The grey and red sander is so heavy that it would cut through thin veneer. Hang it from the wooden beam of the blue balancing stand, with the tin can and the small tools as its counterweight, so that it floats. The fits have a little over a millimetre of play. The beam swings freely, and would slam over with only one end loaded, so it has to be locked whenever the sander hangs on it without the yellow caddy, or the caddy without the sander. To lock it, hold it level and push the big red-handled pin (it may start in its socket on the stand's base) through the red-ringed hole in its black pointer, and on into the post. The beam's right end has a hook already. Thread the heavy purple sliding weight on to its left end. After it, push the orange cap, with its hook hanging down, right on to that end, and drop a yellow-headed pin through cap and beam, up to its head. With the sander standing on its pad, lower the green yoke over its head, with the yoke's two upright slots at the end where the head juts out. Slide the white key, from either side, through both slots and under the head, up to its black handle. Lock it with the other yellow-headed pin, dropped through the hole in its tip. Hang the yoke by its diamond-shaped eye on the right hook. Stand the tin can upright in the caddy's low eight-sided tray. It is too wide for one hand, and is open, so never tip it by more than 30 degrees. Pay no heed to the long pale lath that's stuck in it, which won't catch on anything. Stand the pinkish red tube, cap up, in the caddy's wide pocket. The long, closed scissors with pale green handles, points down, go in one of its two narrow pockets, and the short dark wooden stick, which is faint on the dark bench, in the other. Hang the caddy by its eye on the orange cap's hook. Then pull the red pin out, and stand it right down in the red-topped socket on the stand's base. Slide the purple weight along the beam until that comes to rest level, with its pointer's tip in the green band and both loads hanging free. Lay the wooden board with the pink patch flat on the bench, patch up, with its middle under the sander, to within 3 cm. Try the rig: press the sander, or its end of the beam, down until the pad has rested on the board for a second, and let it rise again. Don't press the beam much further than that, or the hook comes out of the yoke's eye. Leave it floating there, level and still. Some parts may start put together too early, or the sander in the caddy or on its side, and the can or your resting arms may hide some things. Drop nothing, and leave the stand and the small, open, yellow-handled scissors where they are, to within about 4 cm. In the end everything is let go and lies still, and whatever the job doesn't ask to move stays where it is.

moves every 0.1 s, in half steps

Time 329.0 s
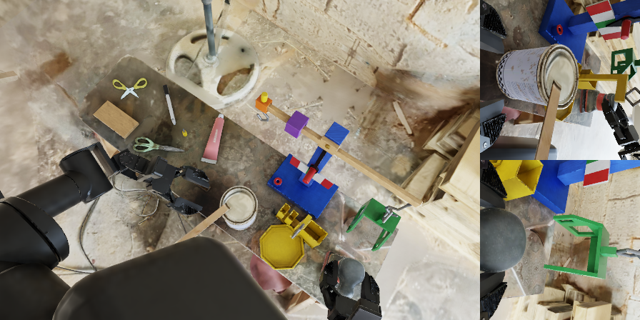C569 R577727263531548582593501464071e573633156 L477722307581554478474500403058e390635266

hold
hold
hold
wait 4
R501498502502500499514
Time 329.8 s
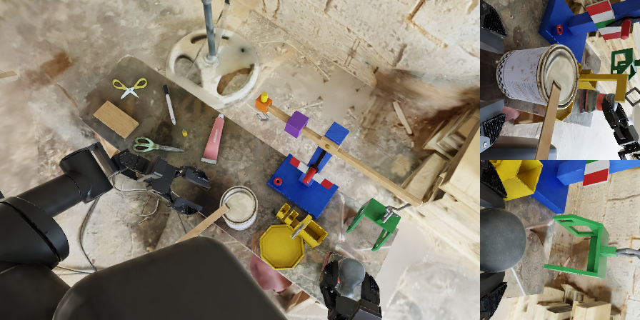C569 R577727263531548582593501464071e573633156 L477722307581554478474500403058e390635266

R501498502502500499512
R495490489500500500511
R487492468496500500507 L502500499
R477484447
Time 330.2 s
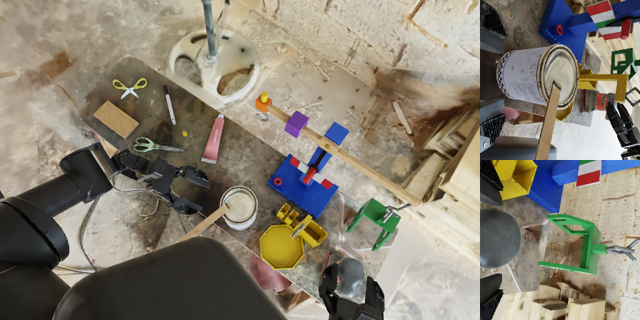C569 R577723261532546583593501463082e574631154 L477722307581554478474500403058e390635266

R469478435 L503500501
R476490454
R460488477496494502500
R444474489496490502500
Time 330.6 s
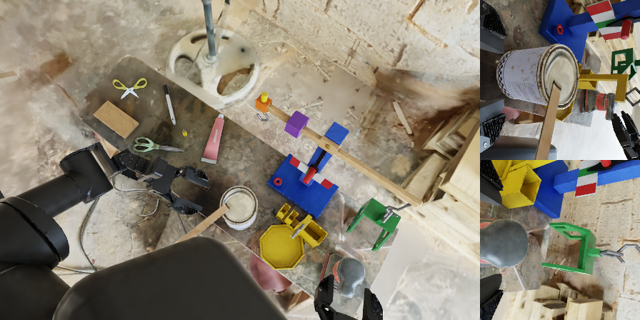C569 R571717255531546584594501465082e576626150 L477722307581554478474500403058e390635266

R455484488495492503500
R453490502494490501500
R442488512494488501500
R432482521496486502500
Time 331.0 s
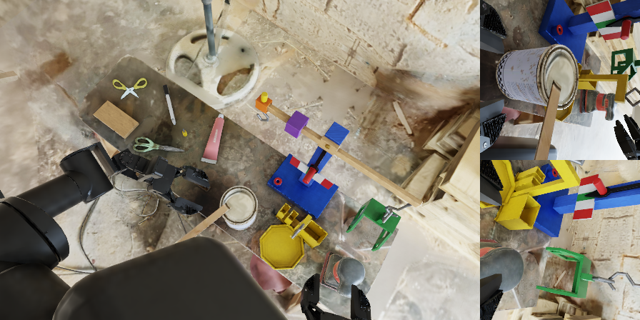C569 R560713257524547585596501472082e577625149 L477722307581554478474500403058e390636266

R430492520496484500500e488510499
R428504520496484500500e481520502
R428510520495486503500 L502500499
R432518519496486500500
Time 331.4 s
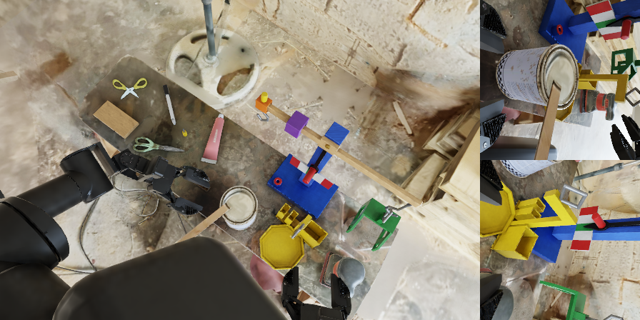C569 R547712263515548586598500483082e574628150 L477722307581554478474500403058e390636266

R429522522496484500500
R429528518496484500500
R433528518496484500500
R431530517496484500500
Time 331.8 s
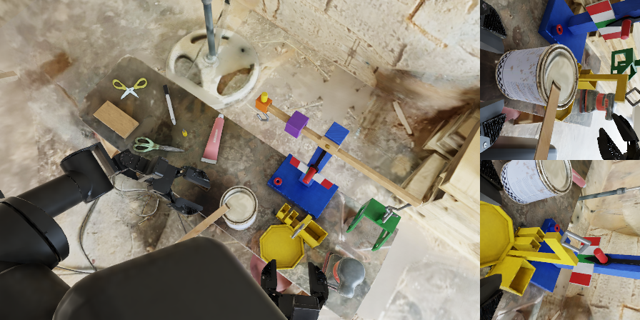C569 R533715268505549587600501493082e570634154 L477722307581554478474500403058e390636266

R432528519496486500500e468530517
R432528519496486500500e466530518 L501498502
R433530518496486500500
R436530514495484498500 L500500500
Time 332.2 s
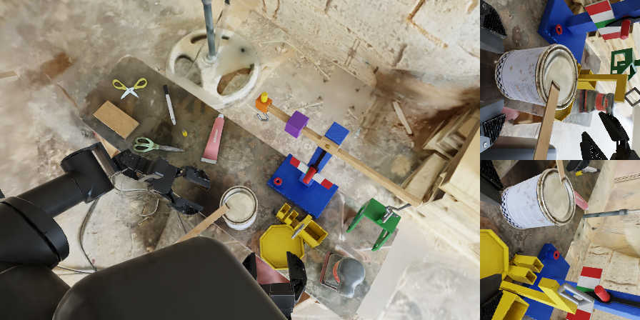C569 R519718274497549587600501504082e564640159 L477722307581554478474500403058e390636266

R459522506495490498500
R467518505496492500500
R463520506496492500500
R461520507496492500500
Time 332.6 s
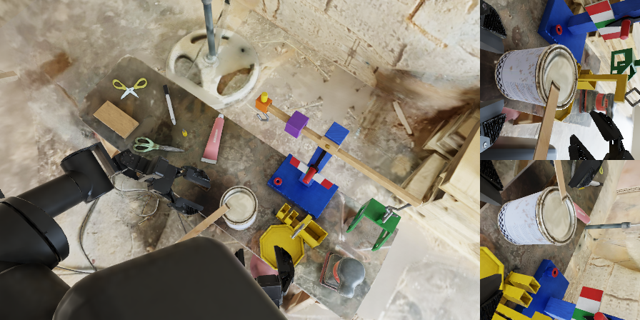C569 R512720277492550586600501509082e562643162 L477722307581554478474500403058e390636266

R468520502495492498500
R475518498496492497500
R481514498497494499500e485506500
R485514496e487506500
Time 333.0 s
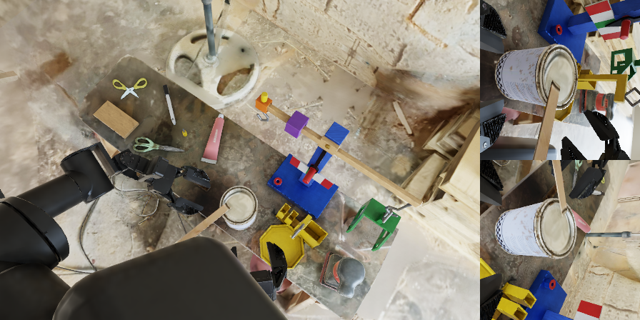C569 R508721279488549586599500513082e560644164 L477722307581554478474500403058e390636266

R487516495
R487516495496496500500
R487514495 L500500500
R489514496
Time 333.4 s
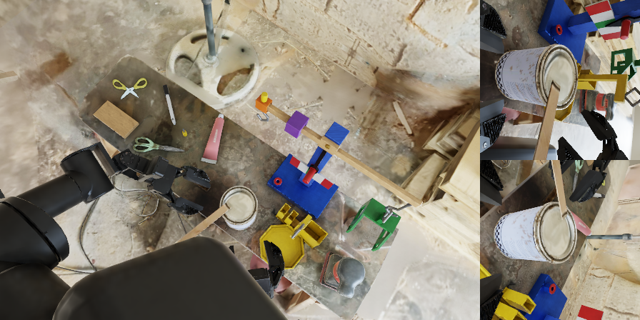C569 R506722279487550586599501514082e559645165 L477722307581554478474500403058e390636266

R487514495
R490512493496496497500
R494512492
R497510493
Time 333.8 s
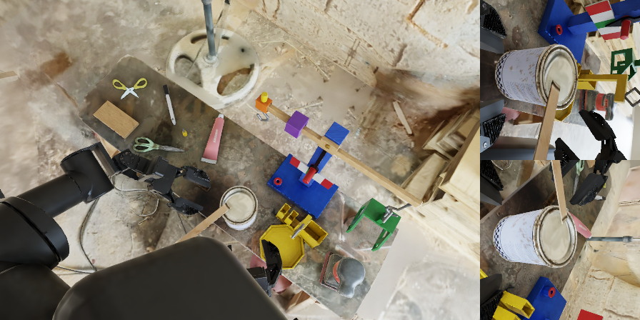C569 R504722280487550586599500515082e558646166 L477722307581554478474500403058e390636266

R496510491
R496510491
R496510491
R498510492
R498510492
R497508495
R497508495
R499506494
R497506495
R497506495
R497506495
R497506495
R499506494
R497506495
R497506495
R497506495
R499506494
R499506494
R498506496
R498506496
R498504496
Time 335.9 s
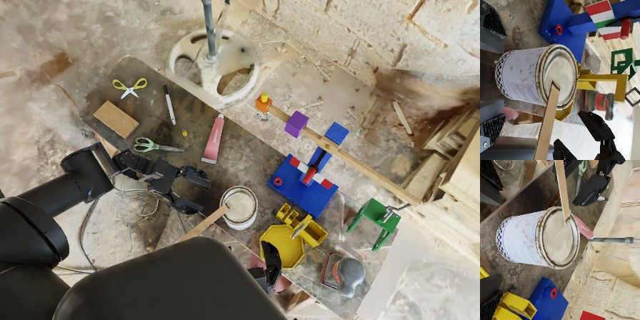C569 R504723279486551585599500516082e558646166 L477722307581554478474500403058e390636266

R498504496
R498504496
R495512513498500501476 L516508497
R493522528498502501476 L532516494
R493526541498502501478 L546522490499498498500
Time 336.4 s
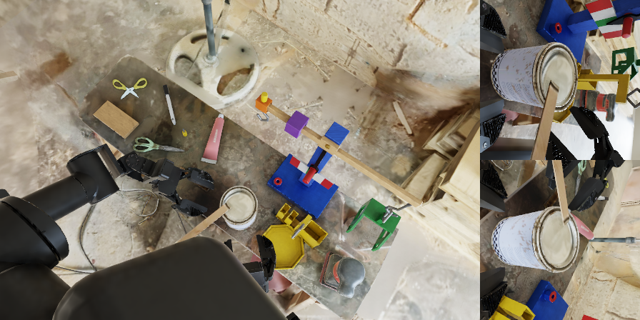C569 R503725282486551585599500516070e556647168 L480724306581554478474500403058e392637266

R493528541497500499488 L546522490
R497520530 L533514491
R499512522 L526504494
R499508521 L524502495
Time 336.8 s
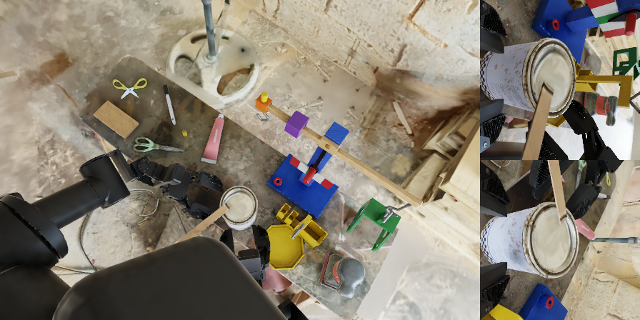C569 R502728288487552585599500516058e553649174 L487727305582554479475499403058e396640266

R497504517 L519498493
R495502509 L514498491
R492502506500500500500 L510498489499502498500
R492500506 L507500488
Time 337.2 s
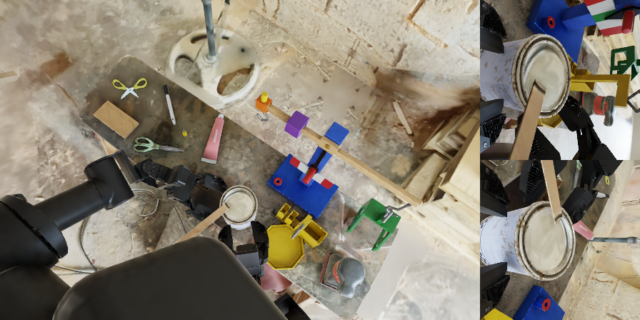C569 R501728291487551585599500515058e551650176 L490727303582553479475500403058e396641265

R489496505501500502500 L507500486
R487494506 L509498481497504499500
R486490507502498504500 L510498478496504497500
R485490505 L510498478496506497500
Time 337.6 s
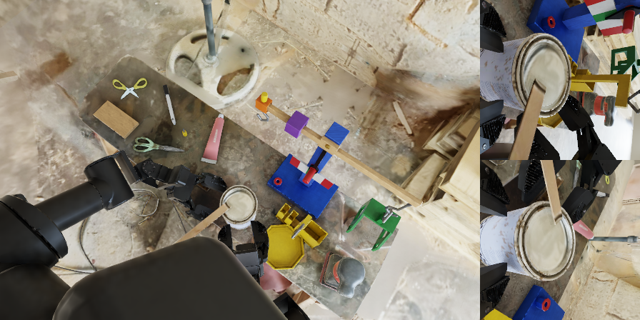C569 R501728292487551585599500515059e551650176 L490727303582553479475500403060e397641265

R482488508503498505500 L510496475496506497500
R480486509503496505500 L513496472496506497500
R476484511504496505500 L514496469496506497500
R476482511504496505500 L513496467496506497500
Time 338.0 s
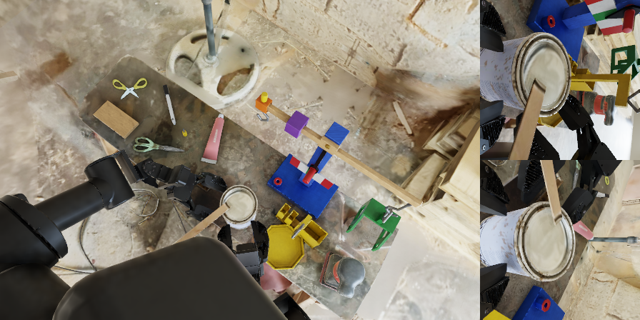C569 R501728292487551585599500515061e551650176 L490727303582553478475499403061e397641266

R476482511504496505500 L513496467496506497500
R478482510504496505500 L513496467496506497500
R478482510503498505500 L514494469496506497507
R476482511503498505500 L512494470496506497500
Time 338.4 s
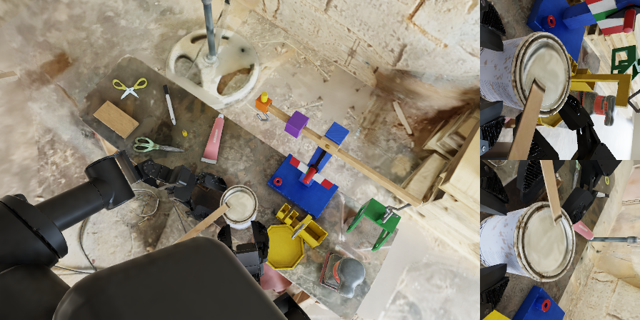C569 R501728292487551585599501515061e551650176 L490727303582554479475499403062e397641265

R476482511504496505507 L512494470496506495500
R478482510504496505500 L512496470497506495500
R478482510504496505500 L512496470497506495500
R478482510504496505500 L514496469496506497500
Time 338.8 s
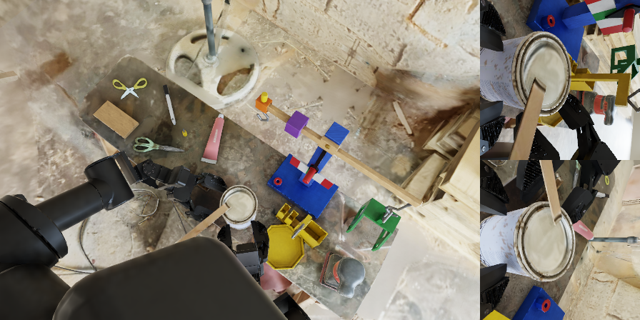C569 R501728292487551585599500515061e551650176 L490727303582553479475500403062e396641265

R478482510504498505500 L515494471496506497500
R476472511504498505500 L515484471496506497500
R476462511504498505500 L515474471496506495500
R475450514505496506500 L514464474497506495500
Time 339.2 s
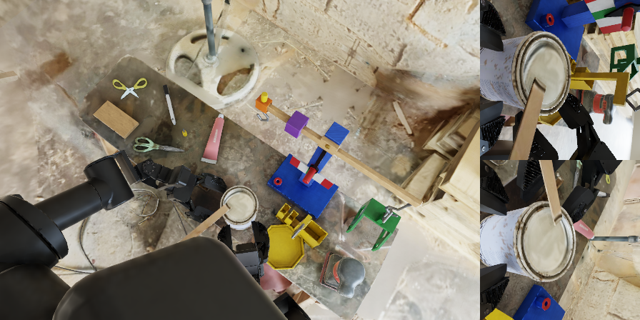C569 R501727291487552584599500515061e552650176 L490725302581554478475499403063e395640265

R475444516507496506500 L516458477497506495500
R478440519507496506500 L518456476497506493500
R478440519508498507500 L518456476498504492500
R489450510508498507500 L530468464497506495500
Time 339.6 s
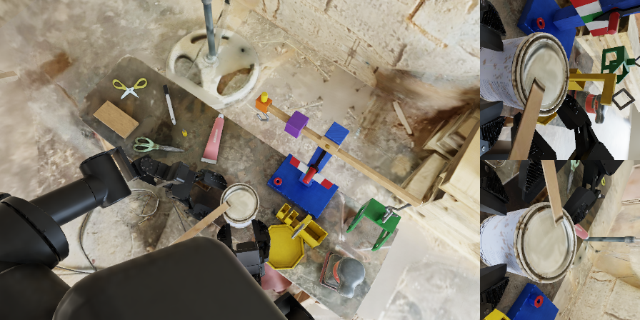C569 R501722291487552584599500515061e554649175 L491720303582553478475499403063e392638264

R501460497507498506500 L540480453497506495500
R513468485507496506500 L552486441497506495500
R519470480507496506500 L560488434496506495500
R525472477507498506500 L564486430495506494500
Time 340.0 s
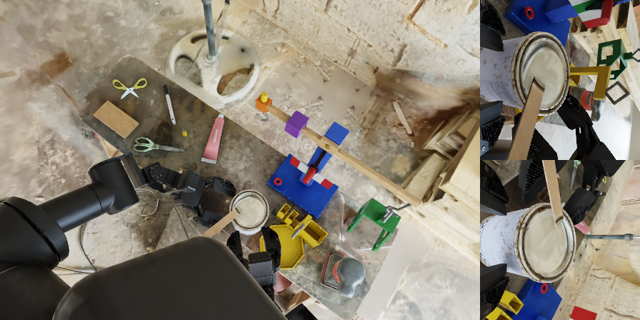C569 R507721286487552585599500515061e559646170 L497719297582554478475499403063e392639262

R526472479506498508500e517482461 L565484432495506494500
R526472479506498508500e515480462 L567484431495506494500
R527470478507498506500 L570482432497506493500
R526470479509498505500 L567482431497506493500
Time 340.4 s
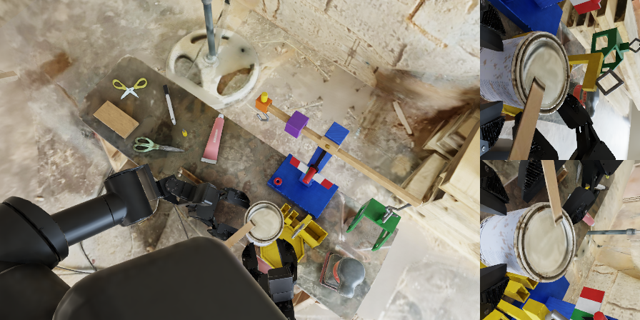C569 R519721277487552585599500515061e565641161 L508719289582553478475499403063e396642259

R526470479507498506500 L567482431497506493500
R506472493507498506500 L548482447495506494500
R501472497507496506500 L545480450495506494500
R503470496508496507500 L547480449497504493500
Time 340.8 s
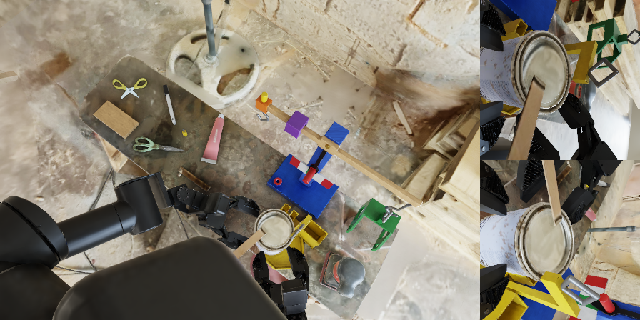C569 R524720273487552585599500515061e568637158 L514719284581554478474499403063e398643257

R508474494507498506500 L552478445497504493500
R493474503507498506500 L537480456495506494500
R489474505507496506500 L531480459495506494500
R489474505508496507500 L533480458497506493500
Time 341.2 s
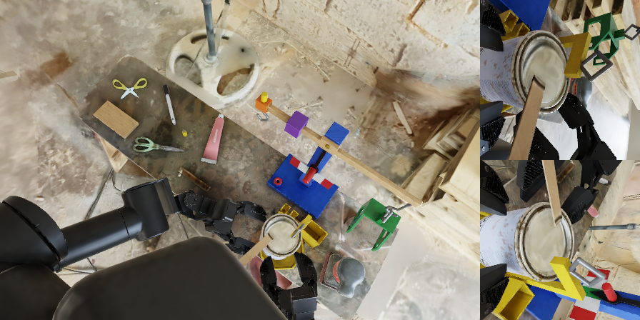C569 R529720270487552585599500515061e571634155 L518719281582553478475499403062e400645256

R491474504508498507500e497496488 L535480457497506493500
R488474508507498506500 L531480459495506494500
R486474509507496506500 L531478461495506494500
R484474512507496506500 L528478465497506493500
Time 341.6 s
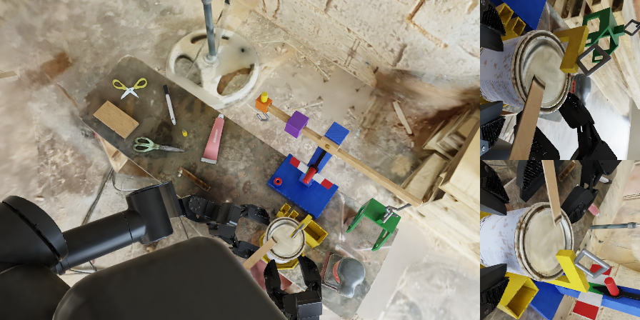C569 R531720267487552585599500515061e571633154 L520719278581554478475499403062e402645255

R482474513507498506500 L528478465496506491500
R483474510507498506500 L527478463494506492500
R485474509507496506500 L529478462495506494500
R483474510507496506500 L529478462495504494500
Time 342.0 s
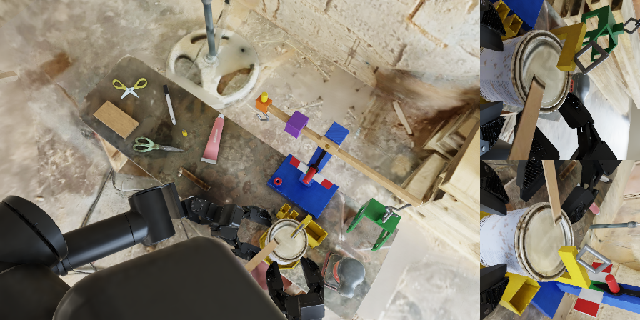C569 R533720266487552585599500515061e572632153 L522719277582554478475499403062e403646254

R480474514508496507500 L526478466497504493500e510506484
R476474515508498507500 L522478467497506493500
R475474516507498506500 L518478467494506492500
R475474516507496506500 L518478467494506492500
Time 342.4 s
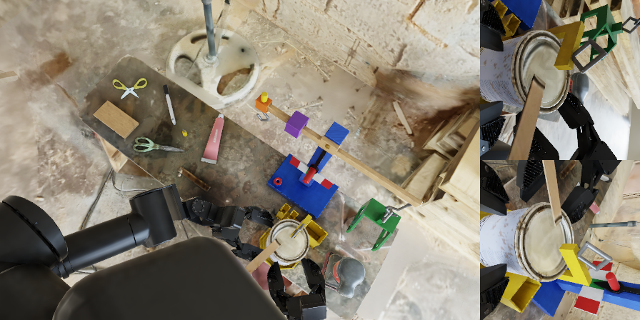C569 R533720266488552585599500515061e572632153 L523719277582553478475499403062e403646253

R473474517507496506500 L519478469495506494500
R473474517507496506500 L518480467495506494500
R475474516507496506500 L519480469495506494500
R475474516507496506500 L519480469495506494500
R475474516507496506500 L519480469495506494500
R469482519508496507500 L516490468494506492500
